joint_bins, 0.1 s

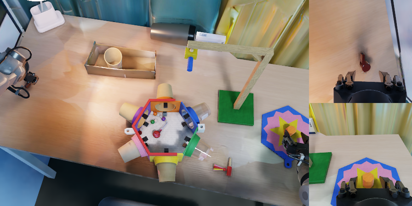R joints 9 20 -95 90 97 18 19, 551 -428 57, 79 0 -62, 0 -100 1, 55. L joints -22 -40 102 -53 95 -29 -4, 606 566 50, 35 24 -91, 29 89 35, 59. Camera 120 -13 1089, 40 7 -91, 18 -98 0

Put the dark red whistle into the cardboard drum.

128 128 128 128 128 128 128 159 134 123 128 138 127 131 124 167
